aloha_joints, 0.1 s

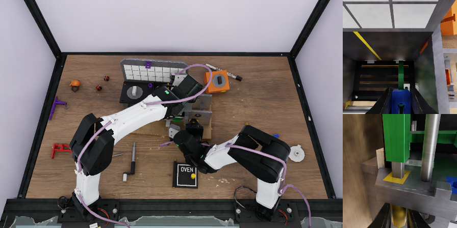R joints 55 107 37 35 54 -60, 328 -70 66, 94 -7 -33, 33 -3 94, 15. L joints -49 111 93 -40 -25 -37, 374 -6 163, 64 -7 -76, -8 -100 3, 17. Camera -178 25 979, 51 -1 -86, 0 -100 1
[-0.854, 1.932, 1.621, -0.697, -0.442, -0.646, 0.17, 0.954, 1.873, 0.648, 0.618, 0.943, -1.044, 0.15]

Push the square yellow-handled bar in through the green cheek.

[-0.865, 1.941, 1.643, -0.704, -0.465, -0.655, 0.00, 0.967, 1.890, 0.689, 0.567, 0.977, -1.015, 0.12]
